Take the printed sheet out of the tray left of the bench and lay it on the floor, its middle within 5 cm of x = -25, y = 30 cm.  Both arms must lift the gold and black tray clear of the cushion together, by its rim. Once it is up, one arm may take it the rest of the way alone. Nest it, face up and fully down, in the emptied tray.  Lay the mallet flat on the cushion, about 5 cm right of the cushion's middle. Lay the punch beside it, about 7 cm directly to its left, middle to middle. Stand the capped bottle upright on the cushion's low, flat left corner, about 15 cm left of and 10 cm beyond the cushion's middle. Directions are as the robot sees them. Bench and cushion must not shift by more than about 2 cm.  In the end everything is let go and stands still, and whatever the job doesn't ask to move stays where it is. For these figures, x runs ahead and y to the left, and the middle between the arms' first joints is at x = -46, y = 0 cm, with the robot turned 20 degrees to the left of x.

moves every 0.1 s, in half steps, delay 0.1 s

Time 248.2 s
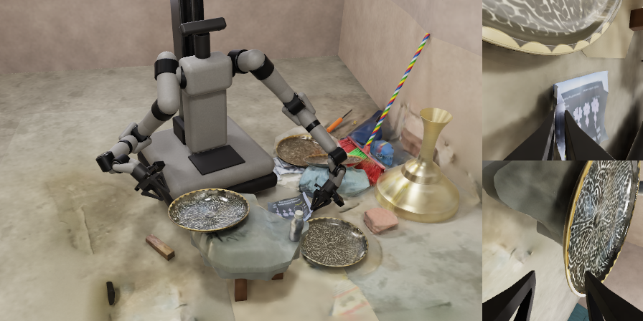C534 R432771588574555462556418489043e393763681 L571833643439567457432428486009e552739703

L495504502500500500518
L503500504
L508496502
L509494500
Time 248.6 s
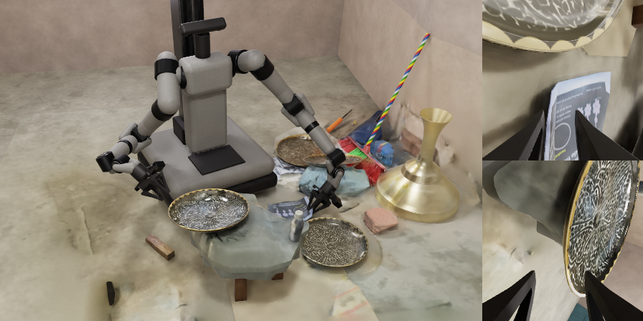C534 R432771588574555462556418489043e393763681 L570835643438567458432428486027e551739703

L506496501
L508492502
L510488503
L516476509500500500511
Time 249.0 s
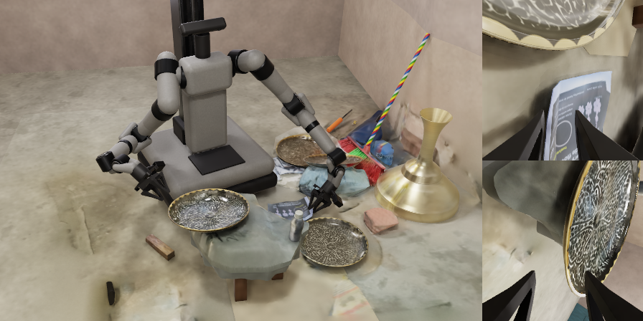C534 R432771588574555462556418489043e393763681 L571834644439567457431429486027e552738704

L520466513501500503511
L525444518500502500513
L524428520498504499508
L517422511491510491505
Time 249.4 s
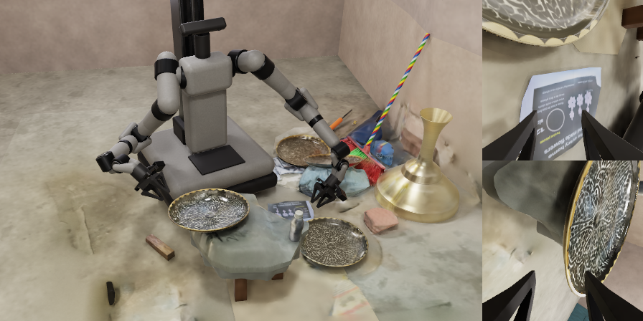C534 R432771588574555462556418489043e393763681 L574825645438566457432428487041e555735709

L507430513489514487500
L478448504482522483500
L466462495476526478500
L456470485472530476500
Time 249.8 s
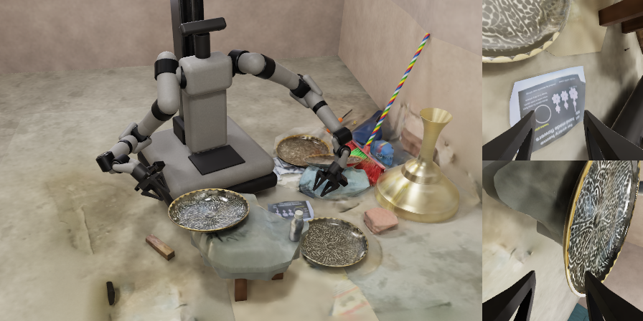C534 R432771588574555462556418489043e393763681 L573810643440567456423437508043e559726722

L456476485471530473500
L456474481470532472500
L454474480470532475500
L457474479470532472500
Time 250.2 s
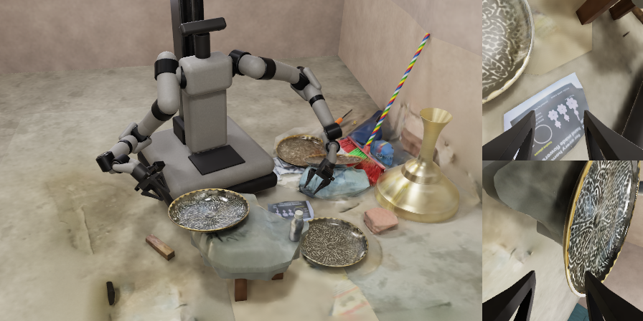C534 R432771588574555462556418489043e393763681 L564803638442567454419456538043e560721729

L457474479470532472500
L454474480470532472500
L455474478470532472500
L453474477470532472500
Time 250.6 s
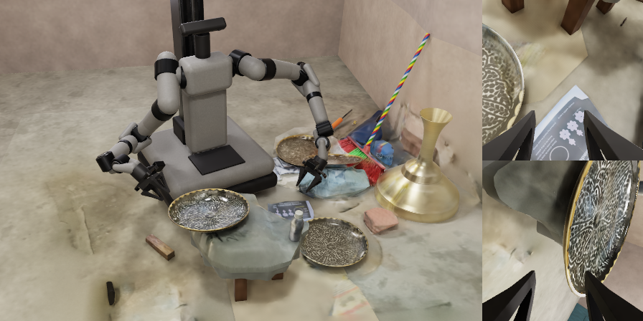C534 R432771588574555462556418489043e393763681 L556798633445568452423480560043e561719732

L454474475469532474500
L454472475467534473500
L454472475467534473500
L453470473467532473500
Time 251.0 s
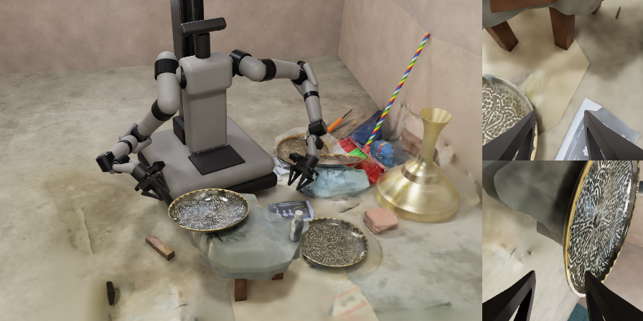C534 R432771588574555462556418489043e393763681 L547792628446567449438509578043e560719733

L455468469467532473500
L450466466466532475500
L448464465466532475500
L450464466466532475500e498516487
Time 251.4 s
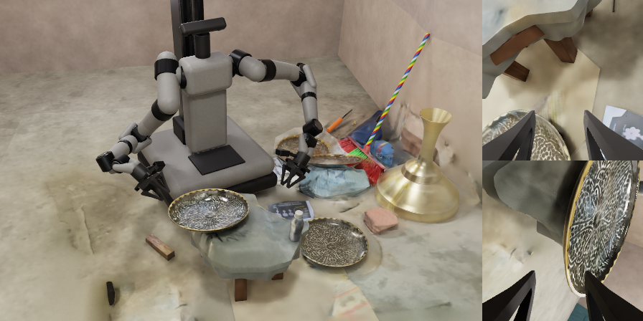C534 R432771588574555462556418489043e393763681 L538786623447566447462537585043e560721732

L450462466464534474500
L451460465464534474500
L449458464463534476500
L449458464463532476500
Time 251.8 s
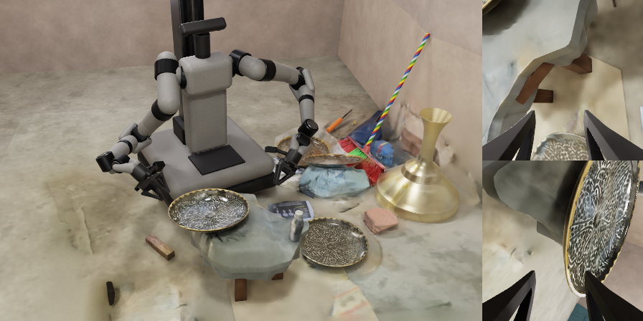C534 R432771588574555462556418489043e393763681 L528779617446563444495563577043e559725729

L449458464463532476500
L447458463464534474500
L449458464464534474500
L446458464465534477500
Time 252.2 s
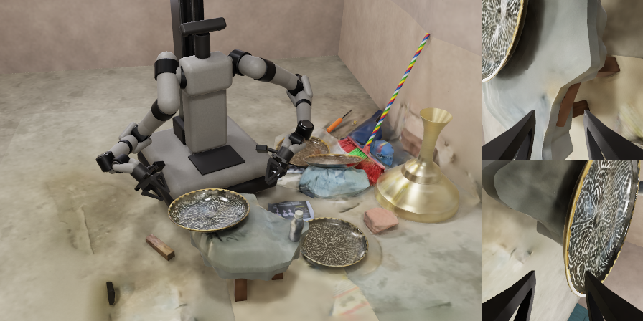C534 R432771588574555462556418489043e393763681 L519772611445560443525578558043e557731724

L448460465465532477500
L447472460468528478500
L447484455472526480500
L447498455480520487500
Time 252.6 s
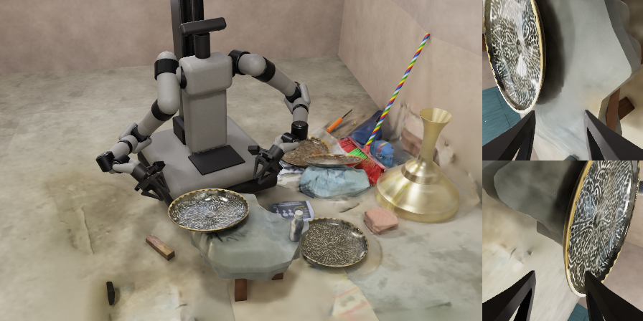C534 R432771588574555462556418489043e393763681 L510768605443558442546581536043e554736718

L453502457486512492500
L463508467492506498500e483516464
L471510473e487510473
L489506483
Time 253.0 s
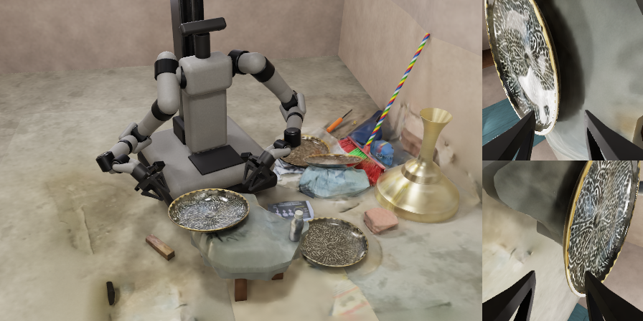C534 R432771588574555462556418489043e393763681 L502770599441557443552581526043e550741710

L497498489
L498496495
L498498495
L498498495
L498498495
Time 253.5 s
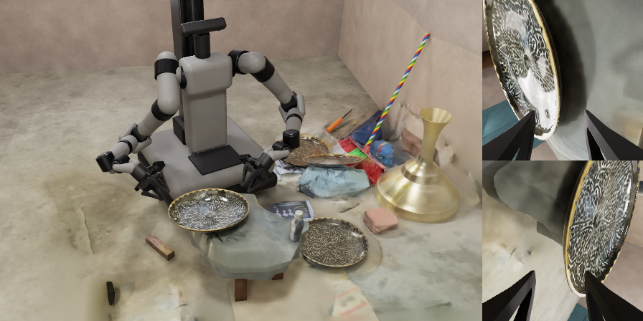C534 R432771588574555462556418489043e393763681 L501770597441556443552581526043e550742708

L499498497
hold
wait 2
R512508495 L491508491
R523514492 L483516484
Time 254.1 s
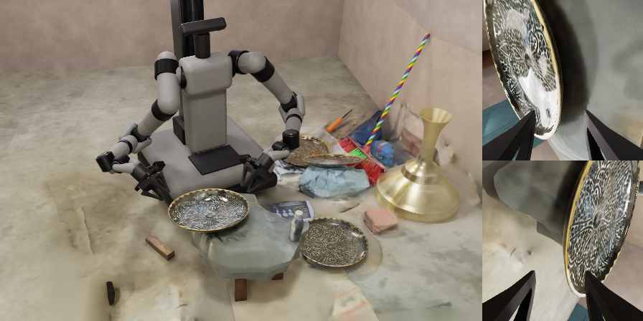C534 R432771588574555462556418489043e395764680 L500770597441556442552581525043e549743707

R541524483497500501500 L471526473
R549530476 L464532465498500504500
R551524477498500499491e534514487 L464530465498500504491
R540518481499502497491e519508490 L469522470499500502491
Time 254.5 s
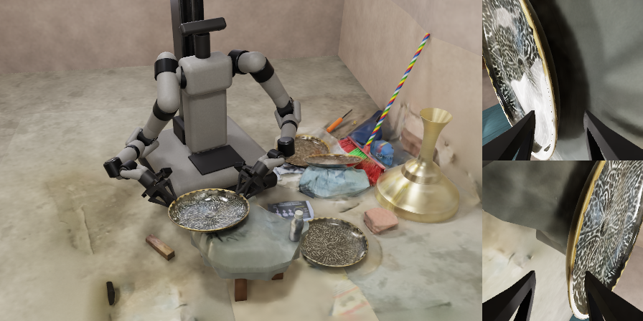C534 R441777584574555462556418489040e401767678 L495776590441556442552582525041e545746702

R523512487498502499494 L475516482499502502494
R515508492 L482508491
R507498495498500499466 L486508492500500500466
R505498498498498499466e489496499 L487508495502498501466
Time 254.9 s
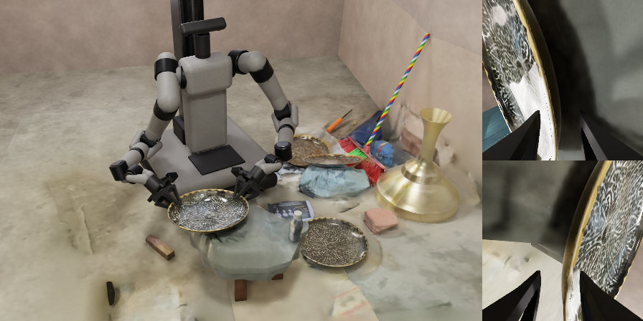C534 R444779582573556461557418489027e403767677 L494778588441555442552582524028e542747699

R503498499498498499480e488496501 L486500497501500503479
R500504500502500501492 L494504503504498502493
R499504502503502499492 L494504503502498501493
R499504502501502498492 L495504504502498501493
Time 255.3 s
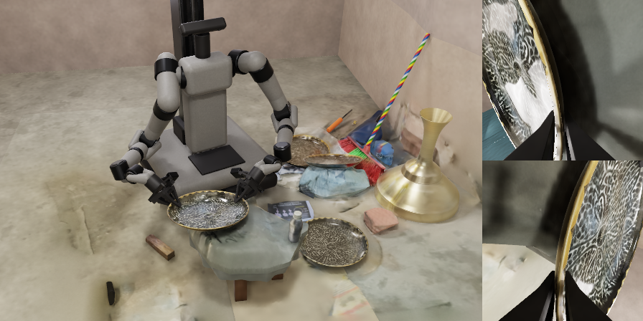C534 R444778582574555461556418491008e402767676 L493778588441555441553582523008e542748699

L496506503
L496506503
L496506503
L496504503
L496506503
L496506503
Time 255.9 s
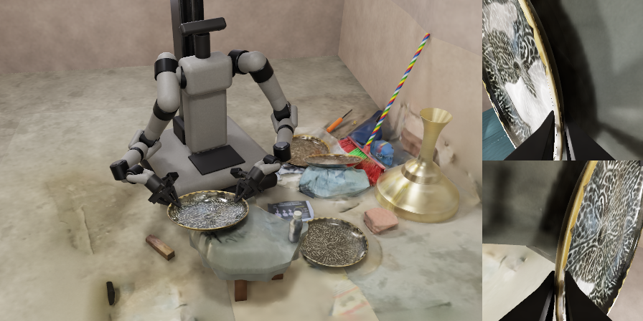C534 R444778582574555461556418491008e402767677 L493778588441555441553581524008e542748699

L496504503
L496504503
L496504503
L495504504
L495504504
L496504503
L498504504
R499496502 L495498504
R499490502 L497492505
R500472504 L495476509
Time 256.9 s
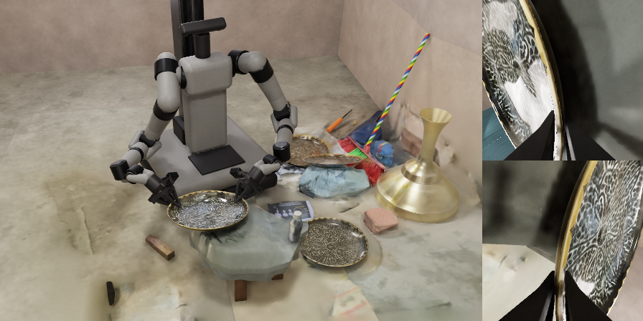C534 R444778582574555460556418490008e401767677 L492778588442556441553581524008e542748700

R502454505e459484505 L497458510
R502434505e453480502 L498436508
R504418502 L497420505
R507428499 L501428503
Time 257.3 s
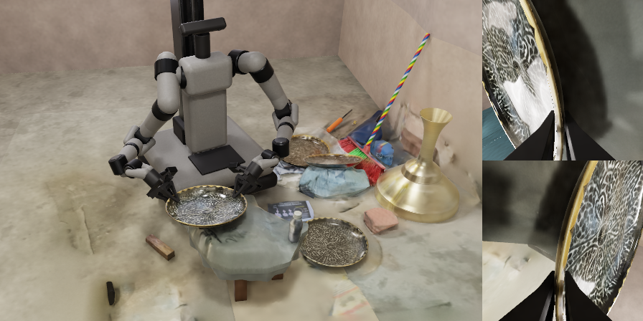C534 R443771585573557462557419488008e395764680 L491771591441557442552581527008e544747701

R510446499 L502446501
R508464498498498499532 L500464500
R506468497496498498532 L501468498e514482496
R506474497496498498526 L501468498e514482496
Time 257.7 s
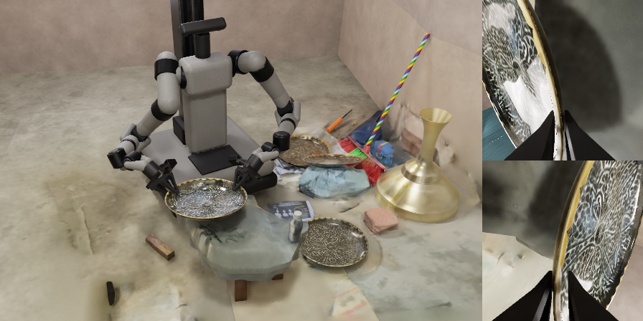C534 R443766585574556462556418488033e392763680 L492768592442558443553580528008e546745702

R505478496498500499507 L497460496494504503493
R498476499e502500492 L495456493491504504493
R490474501e500500496 L495460493492504502493
R477468508 L495464493492504502493
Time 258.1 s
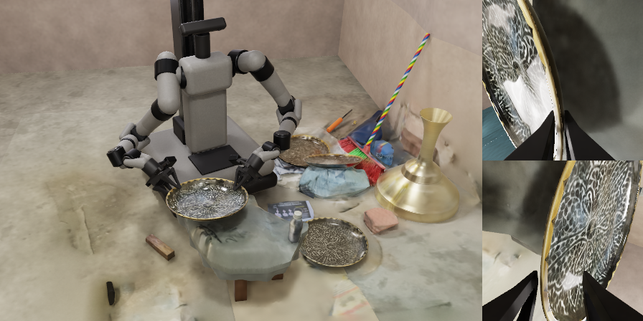C534 R442763586574555462555418489039e391762680 L492768592442558443553580529008e547743702

R467462514 L495464493492504502493
R463464519 L494466494492504502493
R465466520 L494466494492504502493
R475474514 L495470493494502503493
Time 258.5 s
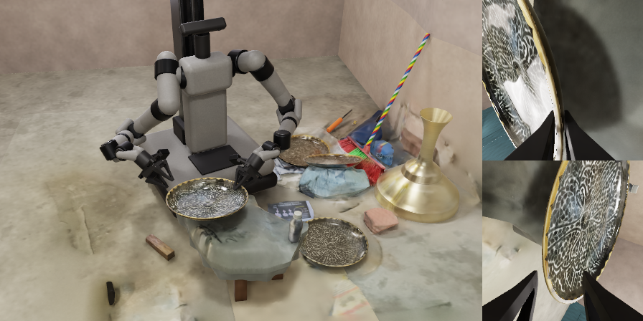C534 R435756589575554461554417489039e388760682 L492766592442558443553580527008e547743702

R482482508 L498480495
R494488503e503502495 L499490497
R498490499e507504492 L496494498
R505490496 L498496499
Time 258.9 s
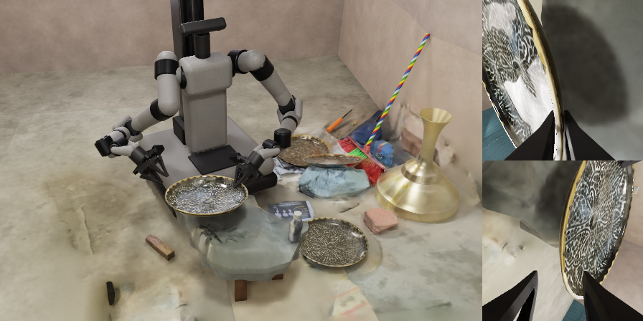C534 R432755591574556461556418489039e385758684 L492764591441556442552581526008e548742701

R506490497 L498496499
R506490497
R505490496
R504492497
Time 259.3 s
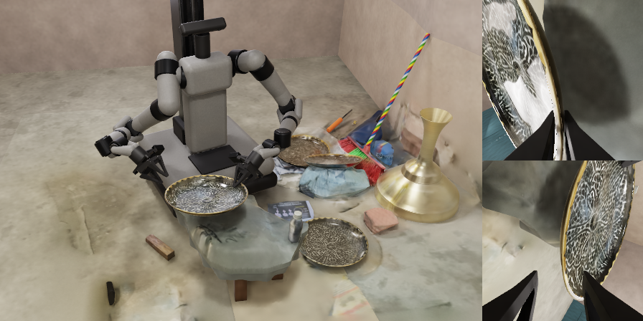C534 R432755591574555461556418489039e386758683 L491763591441556442552582526008e547742701

R503496499
hold
hold
R498510499504496500521 L511502506
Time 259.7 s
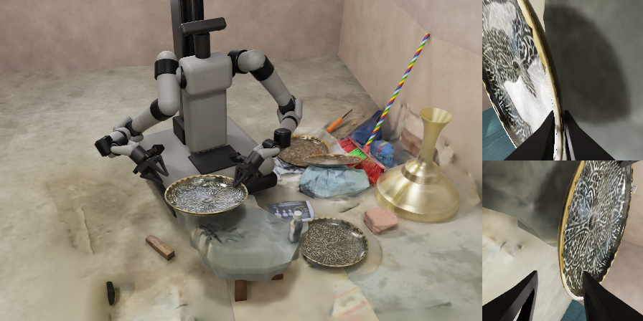C534 R432754591574555461556418489039e386758683 L491763591441556442552582526008e548742701

R498520499510494499521 L522506510502498501493
R493546501519490499512 L550514525506494501493
R491564504525486500500 L573528537511492501493
R482588508535484503500 L596536549511492501493
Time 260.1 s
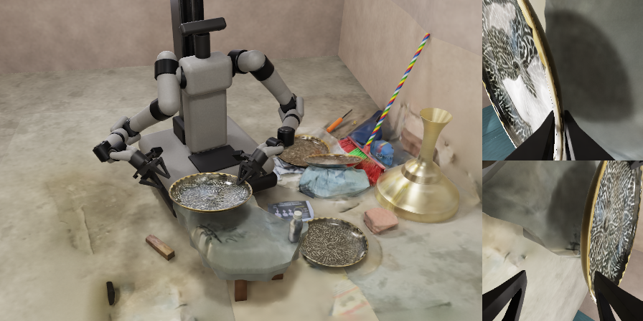C534 R432762591577557473555418483059e382756679 L499762594441555441550582528008e550740706

R478598511538484505500 L607540555513490500493
R475606514540484510500e468470453 L609538559513490500493
R475602514539484512500 L611538560512490499493
R477594508538482514500 L610538561509490500493e529442552
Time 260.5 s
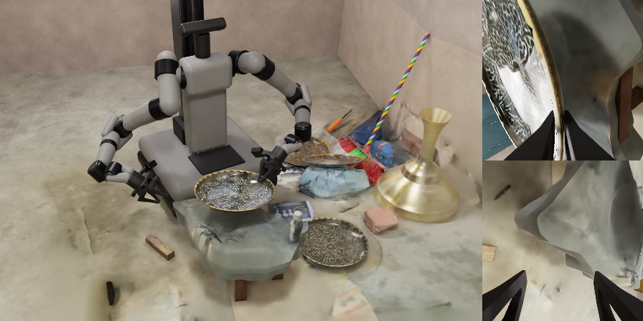C534 R428781593577564496559426468059e376750672 L516766602443557441547582533008e556733715

R478588507540482515500 L614540562509488500493e526442548
R483572502535482514500 L614538562510488499493
R487556495530484512500 L616534558509486500493
R492528489519488508500 L614538559506484501493
